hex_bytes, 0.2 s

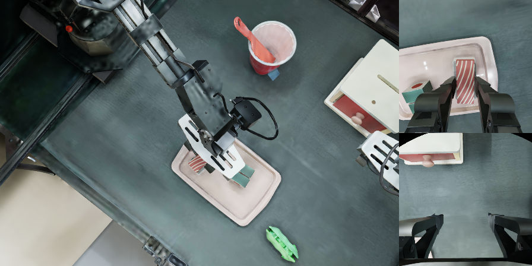R 346 722 69, 9 99 11, 73 0 -68, 64. L 14 813 108, -5 99 -9, -66 3 75, 26. Camera 865, 1 98 20, 100 -1 0

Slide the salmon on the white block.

8008008008008008000087FC80782B800800800B9B
